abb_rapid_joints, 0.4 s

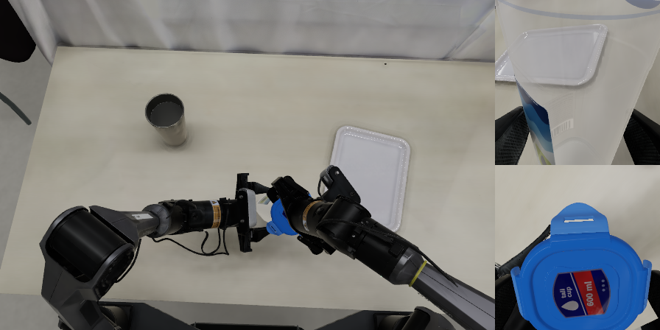R joints 50 81 -58 -7 52 102, 218 -67 189, 28 22 -93, -69 -63 -36, 98. L joints -33 110 -36 54 -51 0, 242 -34 104, 20 -88 -43, -95 -7 -30, 73. Camera 52 18 912, 34 1 -94, 3 -100 0
T_ROB_R: MoveAbsJ [49.9,81.0,-58.3,-7.4,52.1,101.6], vmax, fine, tool0;
T_ROB_R: g_MoveTo 97.7;
T_ROB_L: MoveAbsJ [-33.5,110.2,-35.9,53.6,-51.2,0.4], vmax, fine, tool0;
T_ROB_L: g_MoveTo 72.7;

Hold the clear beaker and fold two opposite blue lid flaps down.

T_ROB_R: MoveAbsJ [49.8,81.7,-57.9,-8.1,51.5,101.5], vmax, fine, tool0;
T_ROB_R: g_MoveTo 70.5;
T_ROB_L: MoveAbsJ [-33.2,110.5,-35.9,53.8,-52.6,0.1], vmax, fine, tool0;
T_ROB_L: g_MoveTo 54.5;
